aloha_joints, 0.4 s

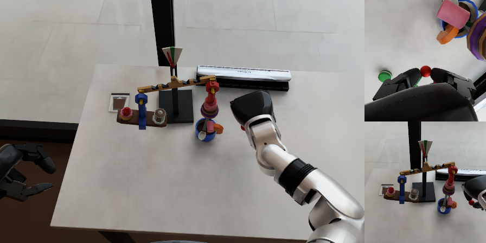R joints -45 -42 55 11 -45 29 13, 374 -152 52, 13 -13 -98, 88 47 5, 16, tips -12 67 124, -12 92 122, -48 37 56. L joints 39 79 27 -16 -31 12 -16, 212 260 131, -3 -82 -57, 98 7 -16, 24, tips 22 69 121, 25 100 126, 51 42 48. Camera 0 -6 709, 50 1 -86, 1 -100 -1
[0.676, 1.374, 0.464, -0.287, -0.539, 0.203, -0.273, 0.25, 0.022, 0.069, 0.121, 0.025, 0.100, 0.126, 0.051, 0.042, 0.048, -0.789, -0.733, 0.955, 0.193, -0.785, 0.512, 0.227, 0.17, -0.012, 0.067, 0.124, -0.012, 0.092, 0.122, -0.048, 0.037, 0.056]

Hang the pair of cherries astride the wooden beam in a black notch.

[0.184, 1.364, -0.018, -0.222, -0.955, 0.428, -0.449, 0.31, 0.022, 0.069, 0.121, 0.025, 0.100, 0.126, 0.051, 0.042, 0.048, -0.648, -0.957, 0.617, -0.248, -0.380, 0.439, 0.362, 0.00, -0.012, 0.067, 0.124, -0.013, 0.092, 0.122, -0.048, 0.037, 0.056]
